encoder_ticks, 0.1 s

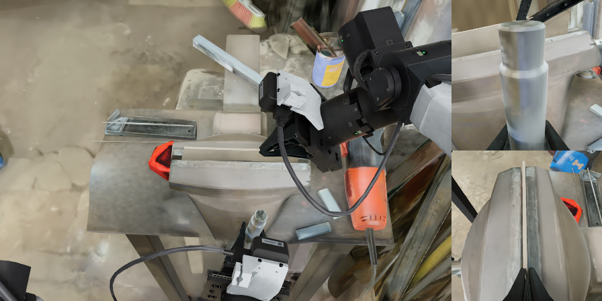R joints 26 113 104 -61 -47 -62, 337 -5 214, -11 76 -65, 99 13 -2, 2. L joints -78 102 44 29 -79 -20, 234 3 154, 99 4 -9, 2 -99 -15, 21. Camera 3 -2 716, 54 9 -84, 17 -98 0
2347,3330,3231,1350,1515,1342,2,1163,3213,2547,2378,1153,1817,21

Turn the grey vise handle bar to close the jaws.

2347,3330,3231,1350,1515,1342,0,1160,3345,2655,2407,1168,2175,0
